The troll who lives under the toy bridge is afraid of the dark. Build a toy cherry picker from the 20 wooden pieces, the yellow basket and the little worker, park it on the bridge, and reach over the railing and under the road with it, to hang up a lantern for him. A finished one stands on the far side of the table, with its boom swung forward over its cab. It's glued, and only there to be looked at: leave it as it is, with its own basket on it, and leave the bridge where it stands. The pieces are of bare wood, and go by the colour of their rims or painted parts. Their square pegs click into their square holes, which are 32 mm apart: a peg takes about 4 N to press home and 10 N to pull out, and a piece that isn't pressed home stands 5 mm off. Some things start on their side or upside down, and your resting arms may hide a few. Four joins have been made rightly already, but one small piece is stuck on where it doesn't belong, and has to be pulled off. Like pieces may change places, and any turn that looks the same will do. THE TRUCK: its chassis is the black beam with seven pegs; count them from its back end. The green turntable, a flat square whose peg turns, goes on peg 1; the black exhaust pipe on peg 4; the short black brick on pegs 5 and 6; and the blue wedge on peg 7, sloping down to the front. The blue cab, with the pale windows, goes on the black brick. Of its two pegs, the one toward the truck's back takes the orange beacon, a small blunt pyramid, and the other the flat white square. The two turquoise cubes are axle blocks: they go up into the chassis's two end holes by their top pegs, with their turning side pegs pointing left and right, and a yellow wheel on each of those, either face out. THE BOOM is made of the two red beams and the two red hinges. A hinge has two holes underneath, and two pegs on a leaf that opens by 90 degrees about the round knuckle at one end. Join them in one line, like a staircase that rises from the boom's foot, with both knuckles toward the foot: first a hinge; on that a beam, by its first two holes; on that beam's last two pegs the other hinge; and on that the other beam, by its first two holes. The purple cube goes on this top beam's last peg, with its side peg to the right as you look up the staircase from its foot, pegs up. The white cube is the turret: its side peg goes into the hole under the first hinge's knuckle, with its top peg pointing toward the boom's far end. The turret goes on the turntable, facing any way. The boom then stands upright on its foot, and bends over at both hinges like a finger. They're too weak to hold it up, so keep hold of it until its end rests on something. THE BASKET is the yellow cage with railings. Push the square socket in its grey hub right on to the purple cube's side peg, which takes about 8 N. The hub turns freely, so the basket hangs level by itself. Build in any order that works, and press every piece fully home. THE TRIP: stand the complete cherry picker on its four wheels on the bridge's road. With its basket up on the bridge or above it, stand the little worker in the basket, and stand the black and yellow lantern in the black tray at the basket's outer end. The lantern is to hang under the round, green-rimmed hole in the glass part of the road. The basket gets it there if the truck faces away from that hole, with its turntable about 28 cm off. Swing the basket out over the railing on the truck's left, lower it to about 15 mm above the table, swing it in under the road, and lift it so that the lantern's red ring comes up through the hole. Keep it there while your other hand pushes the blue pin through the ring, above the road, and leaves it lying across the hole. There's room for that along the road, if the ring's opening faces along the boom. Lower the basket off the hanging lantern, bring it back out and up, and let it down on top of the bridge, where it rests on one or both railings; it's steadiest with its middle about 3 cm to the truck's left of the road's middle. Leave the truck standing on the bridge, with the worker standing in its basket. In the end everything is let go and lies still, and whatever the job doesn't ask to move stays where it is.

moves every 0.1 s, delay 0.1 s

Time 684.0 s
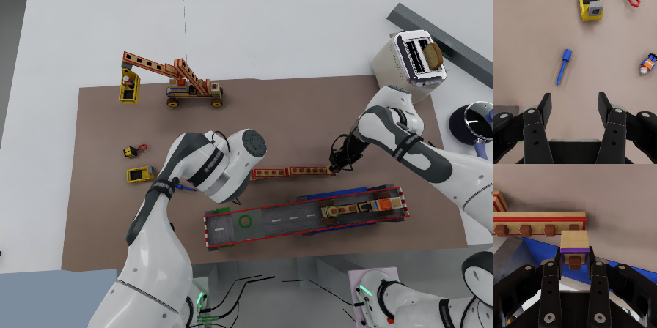C577 R588717294473581449593535506031e634613224 L461694286450586497493500600057e447600184

R499500502
R499499502
R499499502
R499499502
R499499502
hold
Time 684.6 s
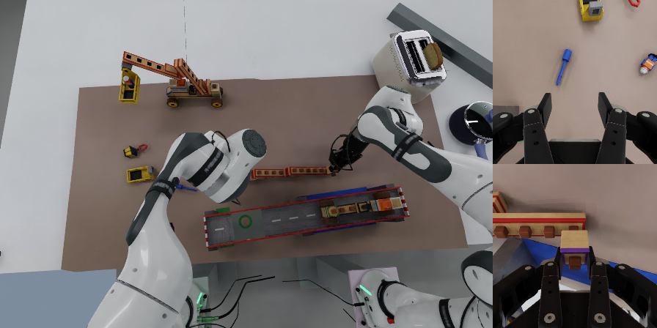C577 R588718295473581448593535506031e634613224 L461694286450586497493500600057e447600184

hold
hold
hold
R499500498
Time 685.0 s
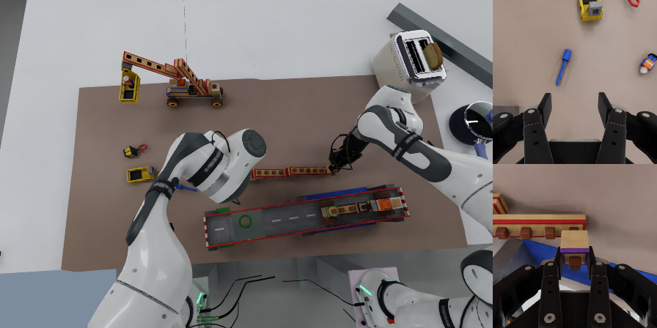C577 R588718295473581449593535506031e634613224 L461694286450586497493500600057e446600184

R499500498
R499500498
hold
R499501499
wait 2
R500501499
R500502499
R500502499
R500502498
R500502498
R500502498
R500502498
R500503498
R500503498
R500503498
R500503498
R500502498
R500502498
hold
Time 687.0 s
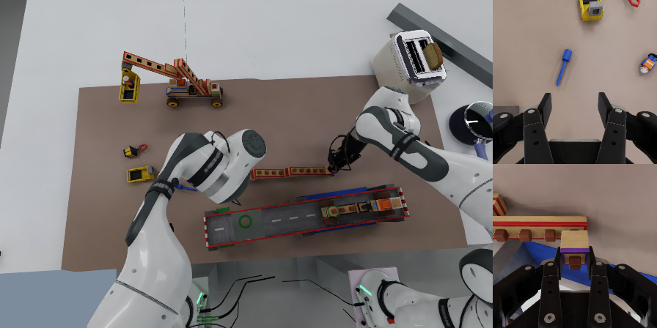C577 R587719295473581448593535507031e634614225 L461694286450586497494500600057e446600184

hold
hold
hold
hold
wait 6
